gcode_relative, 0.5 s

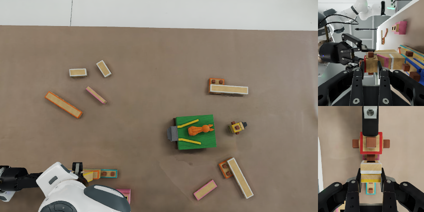R 307 254 145, 0 26 -97, 100 -2 0, 32. L 307 329 143, -2 -100 0, 0 0 -100, 31. Camera 452 1 864, 15 -2 -99, 0 -100 2

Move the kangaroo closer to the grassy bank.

T1 G91 G1 X-0.5 Y-1.0 Z0.0 A0.0 B0.0 C0.0 S0.3
T2 G91 G1 X-0.7 Y-7.8 Z0.5 A0.0 B0.0 C0.0 S0.3
